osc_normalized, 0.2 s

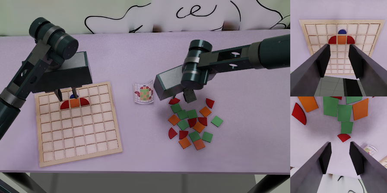R 536 -82 54, 18 6 -98, -38 93 -1, 34. L 527 220 76, 0 0 -100, 15 -99 0, 33. Camera 61 30 953, 46 -2 -89, -4 -100 0

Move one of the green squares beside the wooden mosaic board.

[0.001, 0.000, 0.005, 0.000, 0.000, 0.000, 0.18, 0.000, 0.000, 0.000, 0.000, 0.000, 0.000, 0.16]
